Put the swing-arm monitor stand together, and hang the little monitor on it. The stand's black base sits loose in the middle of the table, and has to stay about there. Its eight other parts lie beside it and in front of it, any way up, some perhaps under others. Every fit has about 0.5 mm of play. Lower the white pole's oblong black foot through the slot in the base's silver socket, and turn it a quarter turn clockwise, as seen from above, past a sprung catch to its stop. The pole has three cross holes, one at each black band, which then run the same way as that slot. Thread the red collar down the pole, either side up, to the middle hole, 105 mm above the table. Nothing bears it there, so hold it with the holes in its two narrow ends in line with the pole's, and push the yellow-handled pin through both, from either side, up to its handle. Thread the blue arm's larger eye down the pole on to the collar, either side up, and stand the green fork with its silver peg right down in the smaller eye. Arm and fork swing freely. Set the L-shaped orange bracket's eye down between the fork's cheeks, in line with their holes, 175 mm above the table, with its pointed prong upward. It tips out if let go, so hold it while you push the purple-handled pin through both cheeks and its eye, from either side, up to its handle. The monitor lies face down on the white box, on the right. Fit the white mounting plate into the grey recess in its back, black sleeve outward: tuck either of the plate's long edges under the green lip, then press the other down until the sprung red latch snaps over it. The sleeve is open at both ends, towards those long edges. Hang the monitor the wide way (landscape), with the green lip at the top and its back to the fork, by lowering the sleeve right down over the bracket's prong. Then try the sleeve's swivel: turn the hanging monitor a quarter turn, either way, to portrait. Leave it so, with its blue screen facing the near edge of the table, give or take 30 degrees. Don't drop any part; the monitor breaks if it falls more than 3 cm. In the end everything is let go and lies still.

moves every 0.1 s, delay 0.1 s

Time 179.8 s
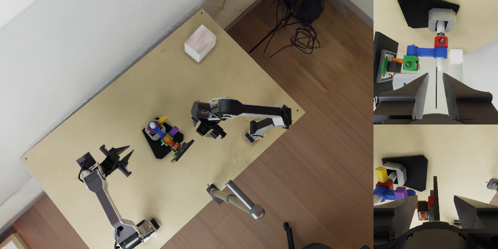C580 R515815300469592478575510435057 L442823282560551562428502569023

hold
hold
hold
hold
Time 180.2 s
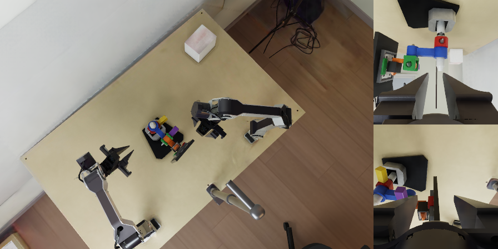C580 R515815300469592478575510435057 L442823282560551562428502569023

hold
hold
hold
hold
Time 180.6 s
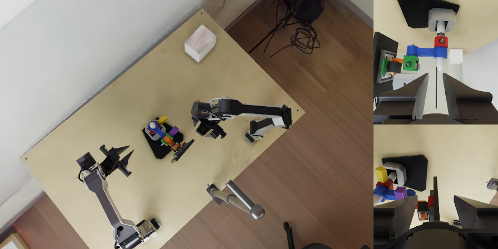C580 R515815300469592478575510435057 L442823282560551562428502569023

done
